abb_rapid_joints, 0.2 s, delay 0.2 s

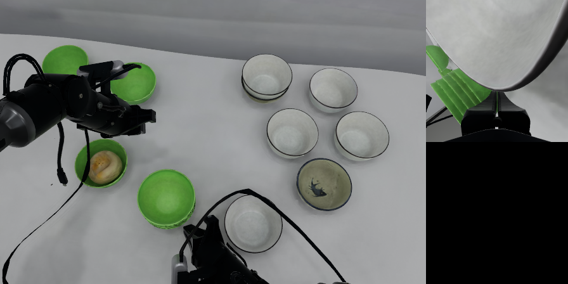R joints 50 134 -44 7 -51 -60, 275 48 43, 56 60 -57, -70 -3 -71, 0. L joints -11 120 -81 -12 40 -10, 448 181 138, 27 -20 -94, -10 97 -24, 27. Camera 163 -7 751, 40 4 -91, 11 -99 0
T_ROB_R: MoveAbsJ [49.7,133.8,-43.5,6.7,-51.1,-60.4], vmax, fine, tool0;
T_ROB_R: g_MoveTo 0.0;
T_ROB_L: MoveAbsJ [-11.1,119.6,-81.0,-11.9,39.6,-10.5], vmax, fine, tool0;
T_ROB_L: g_MoveTo 26.9;

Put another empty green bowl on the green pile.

T_ROB_R: MoveAbsJ [49.9,133.3,-42.4,6.9,-52.0,-60.1], vmax, fine, tool0;
T_ROB_L: MoveAbsJ [-7.1,128.8,-94.4,-9.4,44.6,-14.1], vmax, fine, tool0;
T_ROB_L: g_MoveTo 28.3;
